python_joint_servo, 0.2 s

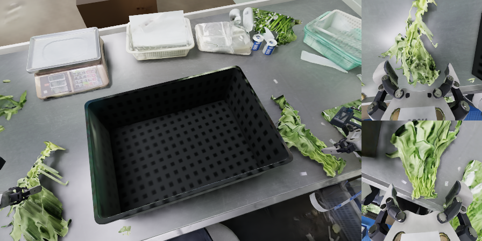R joints -49 34 37 -96 13 -44 52, 299 -572 136, 43 19 -88, 41 -91 0, 125. L joints -22 -4 22 -93 -5 -3 -66, 448 494 135, 41 -6 -91, -14 -99 0, 124. Camera 201 31 798, 45 -14 -88, -30 -95 0
right.servo_j([-0.859, 0.592, 0.654, -1.672, 0.232, -0.760, 0.906])
right.gripper.move(0.125)
left.servo_j([-0.377, -0.078, 0.388, -1.619, -0.083, -0.061, -1.144])
left.gripper.move(0.124)

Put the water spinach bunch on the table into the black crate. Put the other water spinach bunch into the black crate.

right.servo_j([-0.843, 0.583, 0.649, -1.671, 0.229, -0.759, 0.915])
left.gripper.move(0.125)
